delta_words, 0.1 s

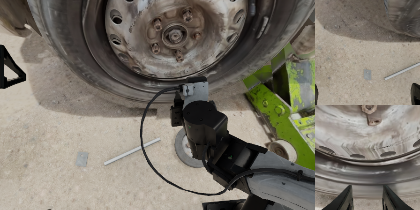R 88 390 266, -12 31 94, 99 -5 14, 32. L -298 244 198, -1 88 48, 100 -1 5, 98. Camera 699, 3 86 51, 100 -4 0

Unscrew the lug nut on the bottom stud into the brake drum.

R left 9 up 48 away 37 tipaway 13 cw 4 tipleft 10 open 1 L right 0
